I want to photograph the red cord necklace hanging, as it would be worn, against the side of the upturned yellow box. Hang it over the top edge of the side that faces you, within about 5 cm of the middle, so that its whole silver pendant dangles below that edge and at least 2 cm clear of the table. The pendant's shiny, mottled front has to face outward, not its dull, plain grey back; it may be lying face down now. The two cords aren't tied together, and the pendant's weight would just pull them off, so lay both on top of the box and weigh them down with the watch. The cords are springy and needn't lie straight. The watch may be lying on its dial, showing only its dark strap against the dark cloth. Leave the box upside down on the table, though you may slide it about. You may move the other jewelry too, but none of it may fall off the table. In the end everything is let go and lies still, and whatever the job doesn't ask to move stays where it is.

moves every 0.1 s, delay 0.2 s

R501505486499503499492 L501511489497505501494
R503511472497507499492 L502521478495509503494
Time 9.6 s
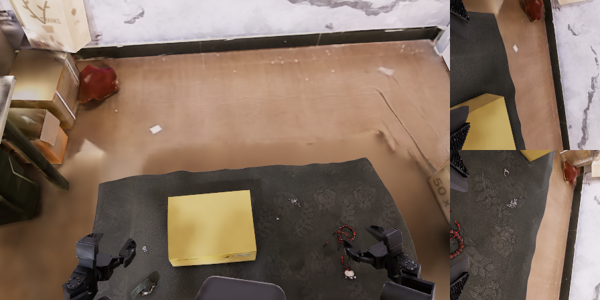C561 R612809339464560572591503542083e590759220 L419772329514559580598501482083e437762212

R504513467496508499493 L500527474494509503495
R505511468497507498487e500484466 L502527473493510502491
R504511467497507498490e504480464 L501527472493510503493e483479470
R502514465496506498493 L501526474493510503495e482477471
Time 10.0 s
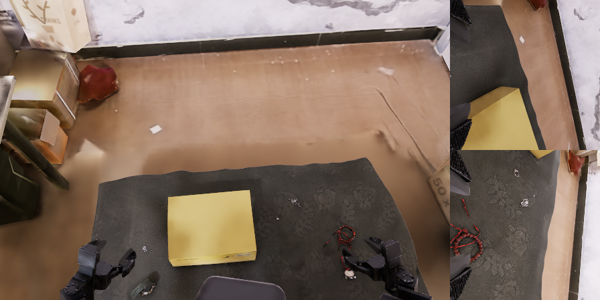C561 R612813329472563573594504534075e585758212 L420780322521564574595503470077e435758204

R500513467497507499489 L501527472493510503492
R502512467497507498491e494482472 L502527472493510503493
R504511468497507498493e501479472 L501527473493510503495
R502512466496506498490 L501526473493510503492e485479483
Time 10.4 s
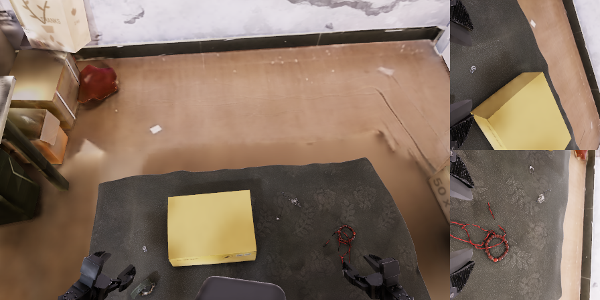C561 R613818316481566572597503523063e582752200 L420790311529571564589505455069e429750194

R501513466497507499492 L501527472493510503493e484478484
R501512469497507499494e495481479 L501526473494510503495
R501521482497507499500e505488490 L503527475494510502494
R499529493496506498500 L504529476493510502495
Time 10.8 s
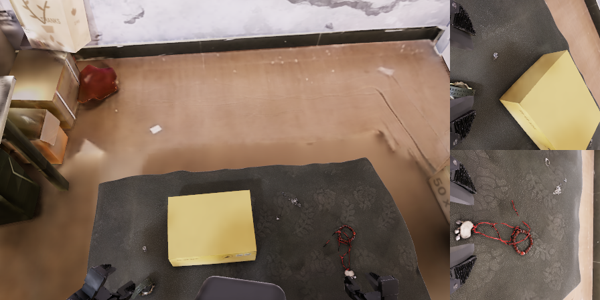C561 R614823303490570571599501512053e579746192 L420800301534577554581505442060e424742188

R497530499497506500500 L504527479493509502500
R497518501499504500500e510500503 L503517487496506502500
R499507500e519493499 L504515496497505501500
R499502498 L505517500497505501500
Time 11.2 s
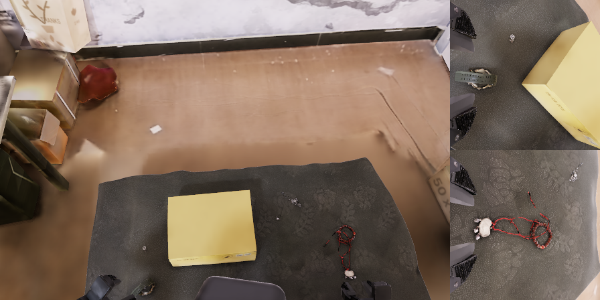C561 R615833300498573569600500503051e579744190 L421810293537583543573502432055e419738186

R498502498 L504515503498505501500
Re517492499 L504512503498504501500
Re522489499 L503510503498503501500
R500501498 L502508502499502501500
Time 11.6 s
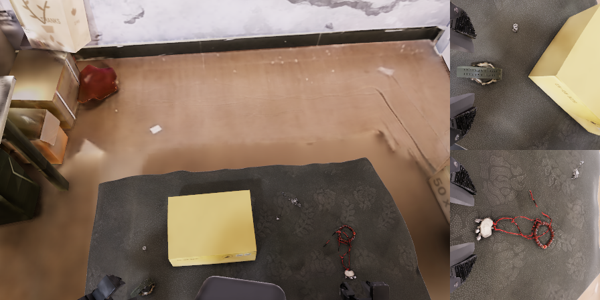C561 R614834300499573569600500502051e583742190 L423816292538585537568501427055e416738189

L501507501499502501500
Re522489501 L501506501
Re527486502 L502505502499502501500
R500501498 L502505502
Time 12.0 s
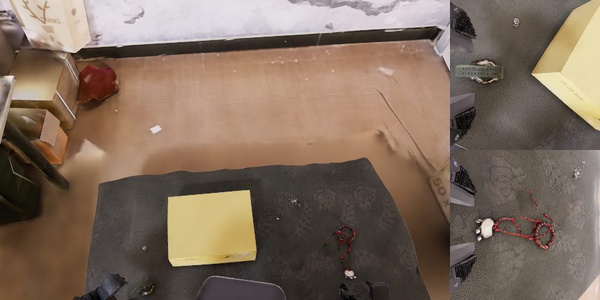C561 R614834300498573569600500502051e587740189 L424819293538586534566500425055e414739191

R499502498 L501505502499502500500
L500503501
Re514493502
Re513493502
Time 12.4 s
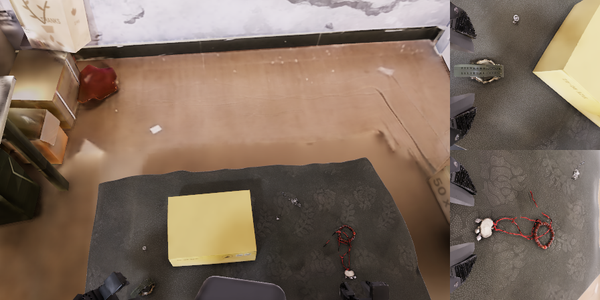C561 R614834299498573568600500503051e592738189 L424821293539587532564500423055e413740193

hold
hold
hold
hold
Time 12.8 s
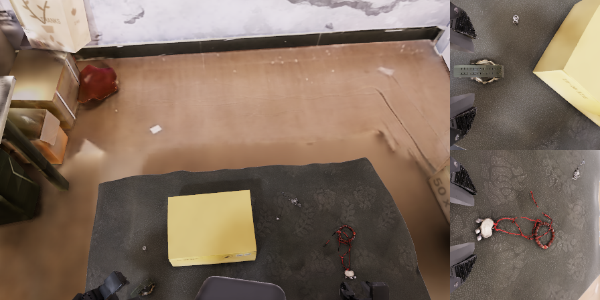C561 R614834299498573568600500503051e595736189 L424821293539587531564500423055e412740193

hold
hold
hold
hold
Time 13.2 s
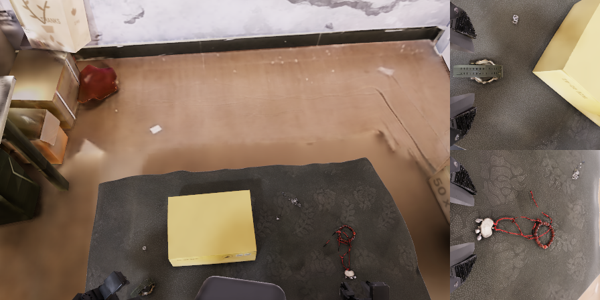C561 R614834300498573568600500503051e595736190 L424821293539587531564500423055e412740194

R501508508 L505510505
R502516513 L509518508
R501512512 L507514506
R501510509e510505511 L505511506501501501500
R501510509e511504512 L505512507
R501510508 L506511505
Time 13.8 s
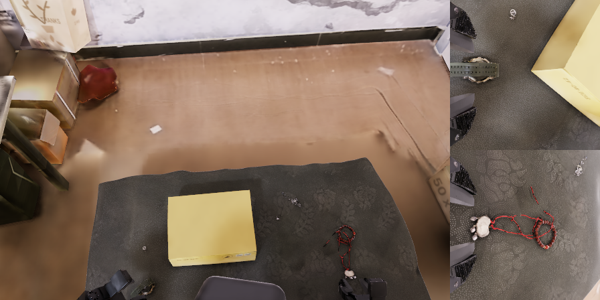C561 R615839303499573568600500502051e597740194 L427826295539587531563499423055e413742196

R500509507 L504509505
R501506506 L503507504500501500500
R500505505 L502506503
R499505505 L501505503
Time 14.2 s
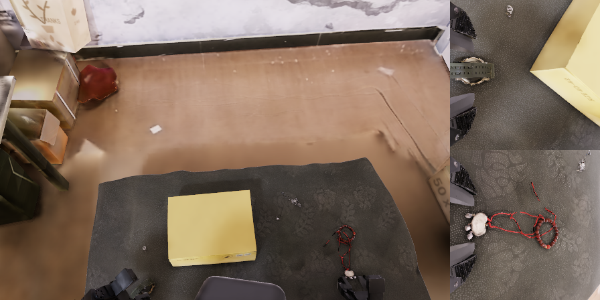C561 R616843306499573568600500502051e599741197 L429830297539587531563500422055e413744198

R499504505 L501505503
R499503505e505501505 L501504503
R499503504e506500505 L501503502
R499502503 L501503502
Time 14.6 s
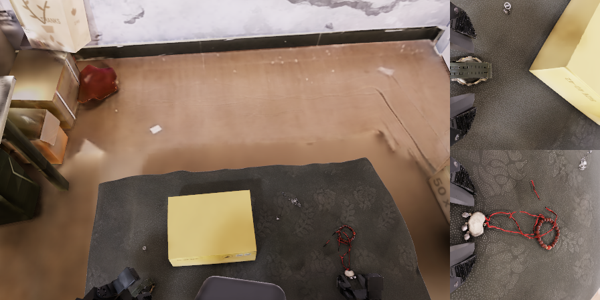C561 R616845307499573568600500502051e599743199 L430832298540587531562500422055e413745200

R499502502500500501478 L501502501500499500460
R500501502500500500478 L500501501500499500460
R500500501500500500483 L499501501500500500464
R500499499500500500492 L499501501500500501482
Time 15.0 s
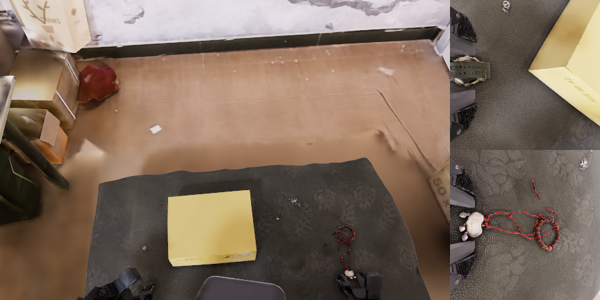C561 R616845308498573568600500502042e601743200 L431833299540587531562500422038e413746200

R500499499500500500494 L499501500500500501490
R500499499500500500494 L499500500500500500490
R500499500500500500494 L499500500500500500490
R501499501500500500504
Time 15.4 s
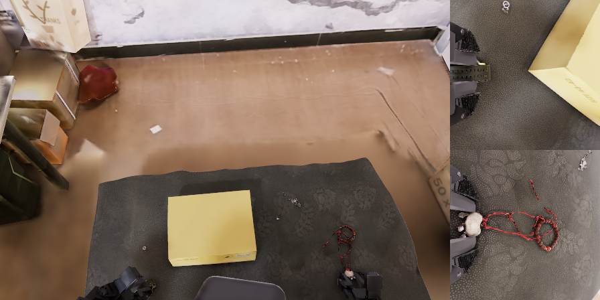C561 R616845308498573568600500503035e601743200 L431833299539587531562500422021e413746201

R499485502499498499500 L499493500
R498470503499496498500 L499485500
R498463506500495498500 L500483500
R496464505500495498500 L501483499
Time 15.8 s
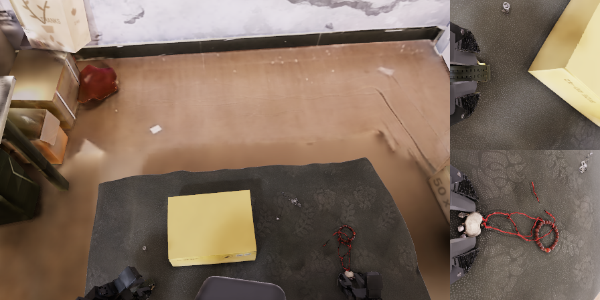C561 R615842308497574567600500504035e602741199 L431832299539587531562500422021e413746200

R495463505500495497500 L501482499
R495465505500496497500 L501482500
R490467509499496498500 L500483500
R485468511499495498500 L501482499
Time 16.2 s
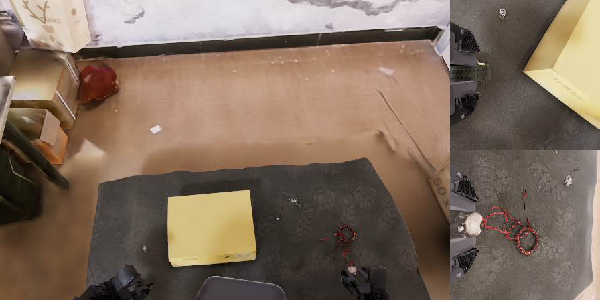C561 R613828310495575566599497511035e607734196 L431825299539587531562500422021e412744199

R484468513500495498500 L501483500
R481474513500496498500e502503505 L501483500
R477477516500496498500e501509509 L500482500
R475478518501496498500 L500483499
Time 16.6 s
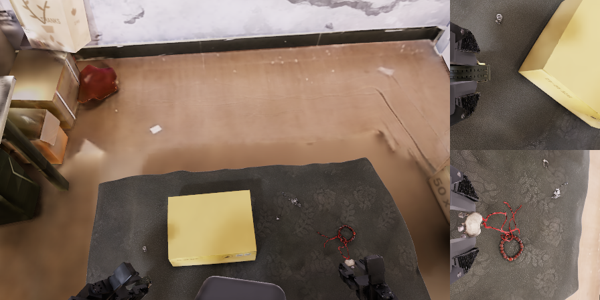C561 R608816313493577564598495517035e610731197 L431818299539587531562500422021e411742198

R473478518501496498500 L501483500
R471480517500496499500 L501482499
R472481518500496499500 L501482500
R472481518500496499500 L501483500
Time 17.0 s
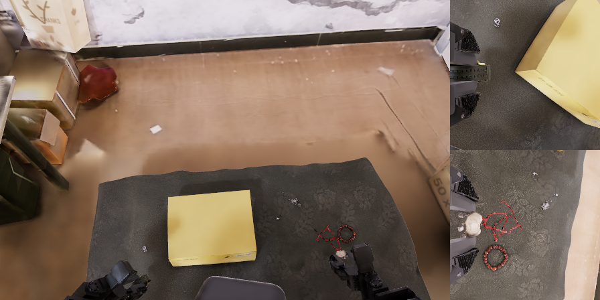C561 R598808319492578563597492522035e612735202 L431811299539587531562500422021e410741197

R471481518500496499500 L501482500
R473481519501496499500 L501483500
R472480519501496499500 L501483500
R471480518500496498500 L501482500
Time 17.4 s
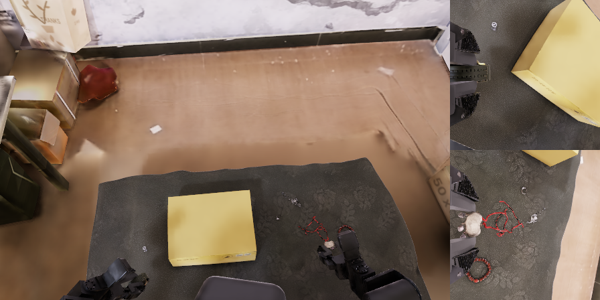C561 R588802326491579561596491527035e612743213 L431804299539587531562500422021e409740197

R472480518501496499500 L501482501
R472480519501496499500e489519542 L503484504
R471480519500496499500e498510549 L505484507
R474481520501496499500 L506484508
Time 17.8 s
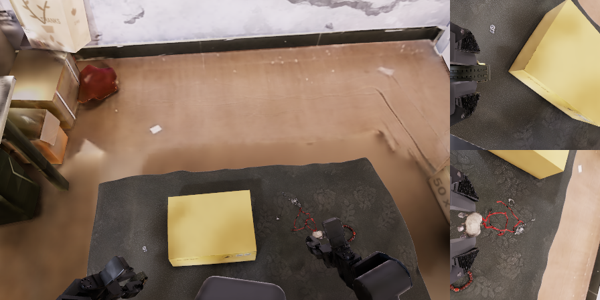C561 R577795332489579560594489532035e609751228 L431797299539587531562499422021e408739198

R480483520501497498500 L509487510501505500490
R475483518499497498500e506492549 L511490513501509500490
R477484519499497498500e508488547 L510492513500509500490
R477485519500497498500 L509496514500508500490
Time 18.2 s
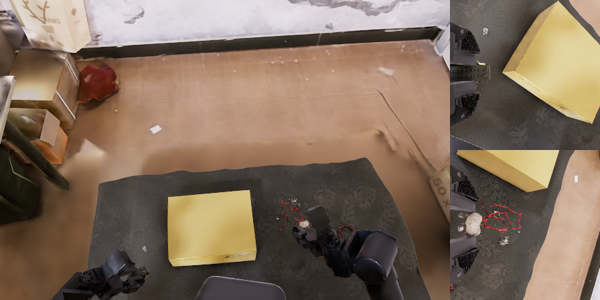C561 R565787339487580559592488537035e610752246 L433792302540587529559500419021e404739203

R474484517500496498500 L510498515500508499490
R474485517499496498500e509475542 L511499514500508499490
R475484517499497498500e509471543 L510499514500507500490
R474484517500497497500 L511500515500508500490
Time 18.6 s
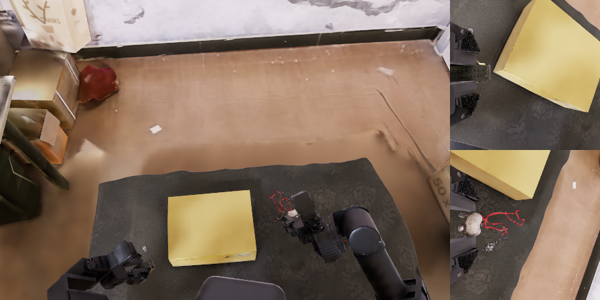C561 R555781346486581557590486541035e612747264 L437790308543587525549500413021e399739212

R473484516500496498500 L510500514500507500490
R471486515499496499500e492479536 L510500514500507500490
R471486515499496498500e491475536 L511500514500508499490
R473488513500496497500 L510500514500507499490
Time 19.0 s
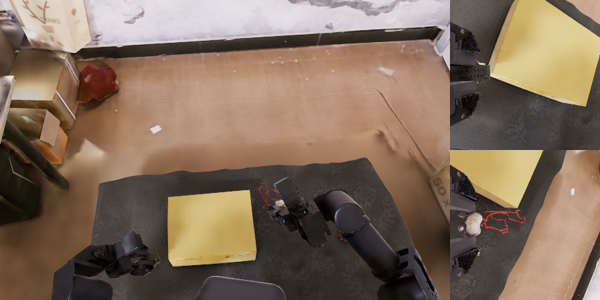C561 R545774353485582555588485546035e612739280 L441791313545587520541500409021e395739221

R469491511500496498500 L510500515500507500490
R465495509499495499500e482484527 L511500515500507500490
R467496508499495499500e485480525 L510499514500507500490
R469499506500494499500 L510499514500507500490
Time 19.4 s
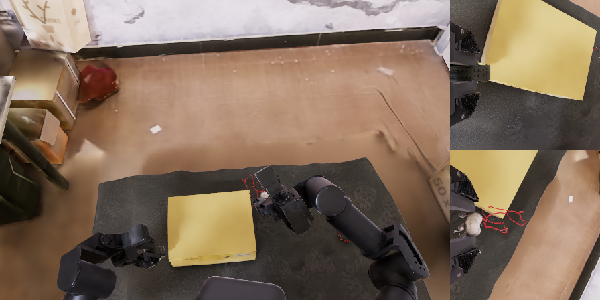C561 R532770358484583553584484551035e606733292 L446791319547587515531500405021e394739230

R465504502499493500500 L510499515500507500490
R467505500498494500500e481489517 L510500514500507500490
R468507499498495499500e483487516 L506500509501504500490
R468508500500495499500 L502499503
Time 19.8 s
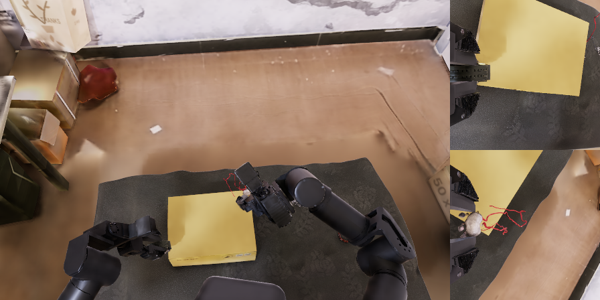C561 R518771360479584550580485559035e598729301 L450791324549587510522499402021e393739238

R467510497499494500500
R469510497499494500500
R467510497499494499500
R468511496498494499500e477494509
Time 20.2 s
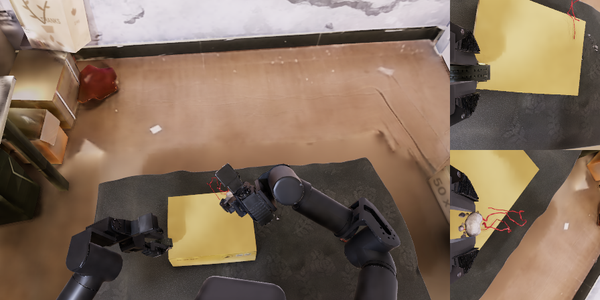C561 R505774360476585547575485565035e589726306 L451791326549587510520500402021e394739241

R469510497498495500500e478492509
R470510499499495500500
R470509497499495500500
R483506498500497499500
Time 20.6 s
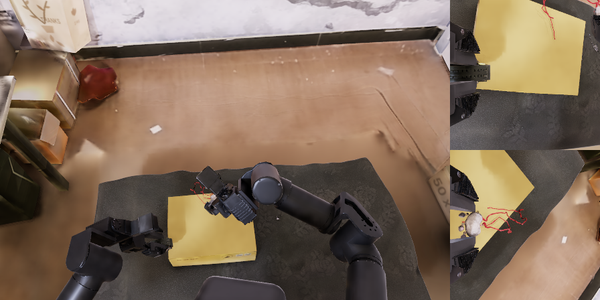C561 R492779359472586543569487571035e580725309 L451791325549587510520500402021e394739241

R487505499500498499500
R485505499499497500500e490491505
R484504498499497500500e491489506
R490503502
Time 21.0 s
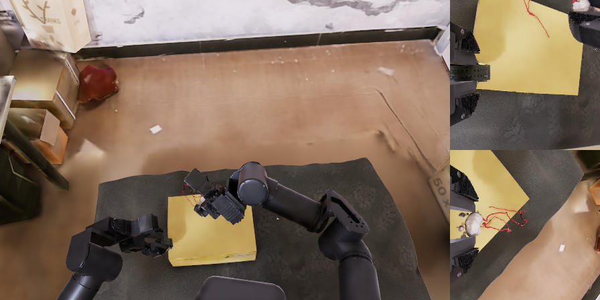C561 R483782358470586541566488574035e573725311 L451791325549587510520500402021e394739241

R490503500500498500500
R492502499
R494501500
R494501500500499499500
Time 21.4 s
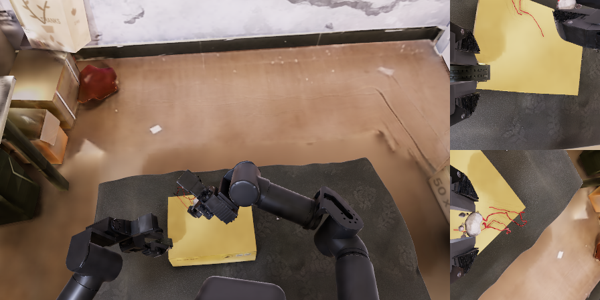C561 R478783358469587539564488576035e570722312 L451791325549587510520500402021e394739241

R494501500e496492504
R494501500500499500500e498491504
R496501500
hold
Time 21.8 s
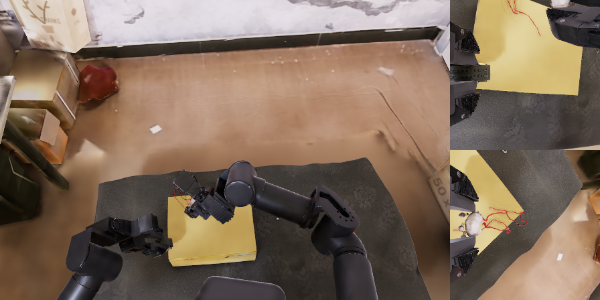C561 R476784358469587539563488577035e568721313 L451791325549587510520500402021e394739241

hold
hold
hold
hold
hold
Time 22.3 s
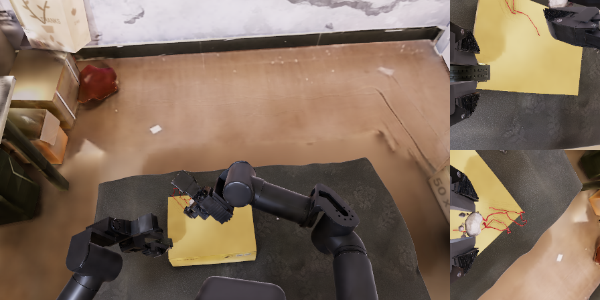C561 R475784358469587538562488577035e567720313 L451791325549587510520500402021e394739241

hold
hold
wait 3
R503504494498505505500
R506507488496510510500
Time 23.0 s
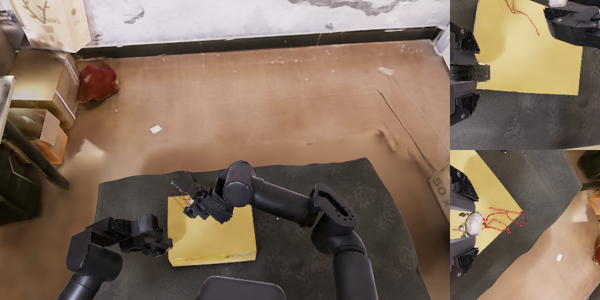C561 R475784358469587539562488577035e568721313 L451791325549587510520500402021e394739241

R509511483494512511500
R506509482494513512500
R505508482494513512500
R506508481494512512500
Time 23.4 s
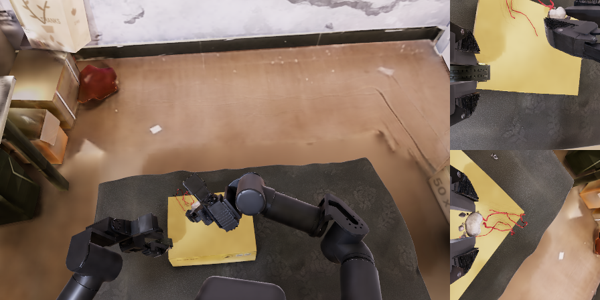C561 R477787354463584540574500567035e576728308 L451791325549587510520500402021e394739241

R506508482494512512500
R508509483494513512500
R508510480495513510500
R509512477496512509500
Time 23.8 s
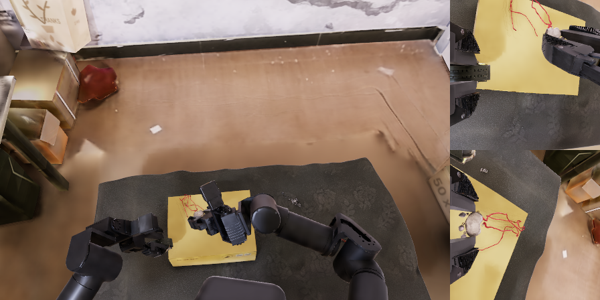C561 R480790348456580541583519552035e585739299 L451791325549587510520500402021e394739241

R510514472499508504500
R513518469501504498500
R509517469501502497500
R510518470501503496500
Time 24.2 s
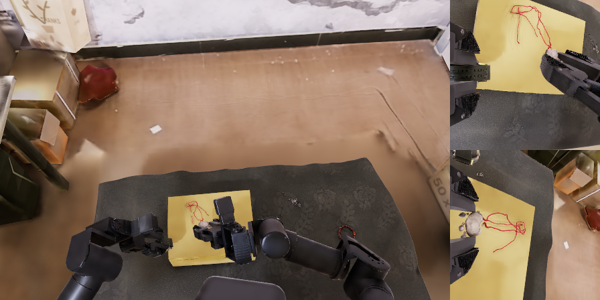C561 R484795339457577547588527538035e592747287 L451791325549587510520500402021e394739241

R511518469502504496500
R510518469502503497500e504514474
R511518468501502496500
R512518470502503495500
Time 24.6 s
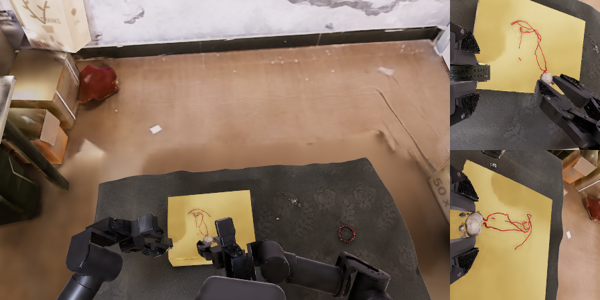C561 R487802328464577552592520535035e594752279 L451791325549587510520500402021e394739241

R511516472502502496500
R506511479
R507508486501501496500e499506486
R508507488503501495500e497507485
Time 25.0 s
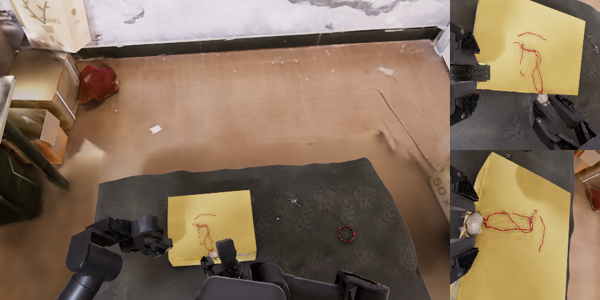C561 R491808317470578555594514532035e594756270 L451791325549587510520500402021e394739241

R506508485501501496500
R506506488501501497500
R504505490501500498500
R503504492500500498500
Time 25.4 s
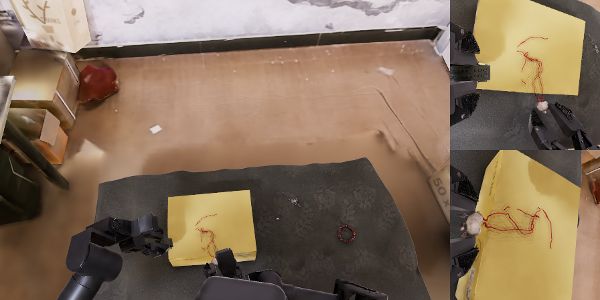C561 R494811313476578558595507531035e594758266 L451791325549587510520500402021e394739241

R504503494500500498500
R503503494501500498500e499504489
R503504493e498505487
R503503493500501498500
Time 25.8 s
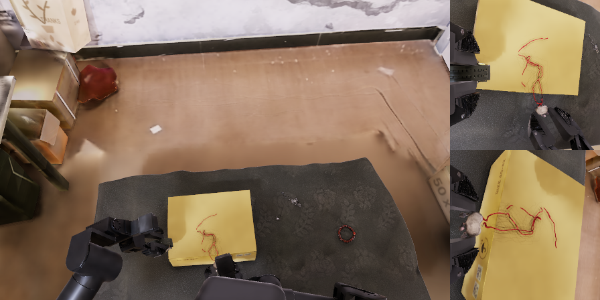C561 R495813311478578559595504531035e594759264 L451791325549587510520500402021e394739241

R503501497
hold
hold
hold
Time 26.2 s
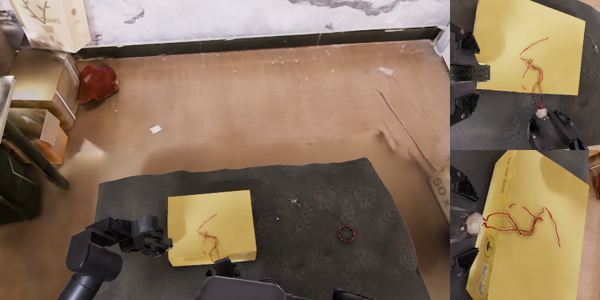C561 R496814309480578560595502530035e593760261 L451791325549587510520500402021e394739241

hold
hold
hold
hold
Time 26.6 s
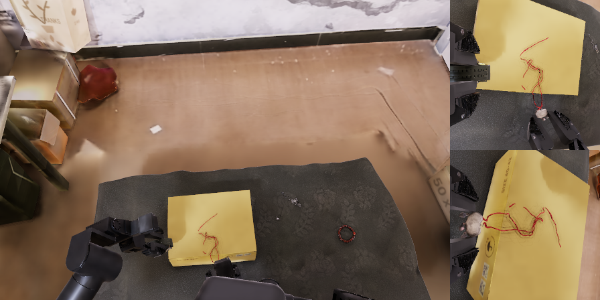C561 R496814309480578560595502530035e593760261 L451791325549587510520500402021e394739241

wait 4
L515501502
L530502505
L536501505
L535500506
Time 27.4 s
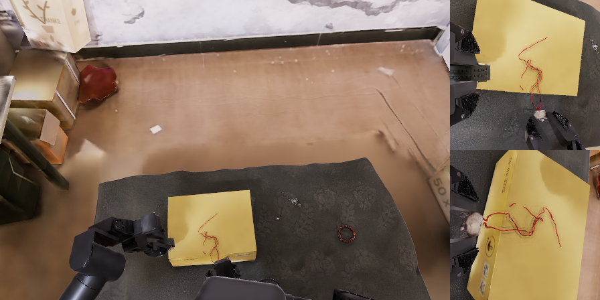C561 R496814308480578559595502530035e593760260 L454792326549587510520500402021e395741242

Re499502492 L536500506
Re499503490 L535500506
L535500506
L536500506
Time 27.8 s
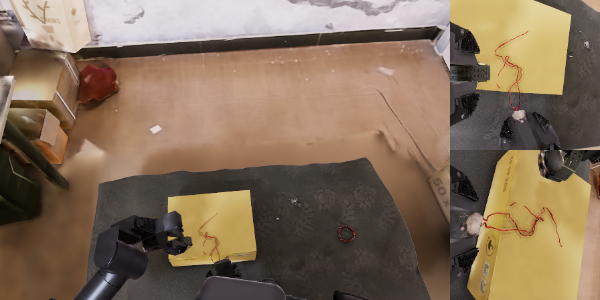C561 R496814308480578559595501530035e593760259 L468792327549587510520500402021e401746250

L535500506
L534503506
Re498503490 L534507506
Re498503489 L530508504
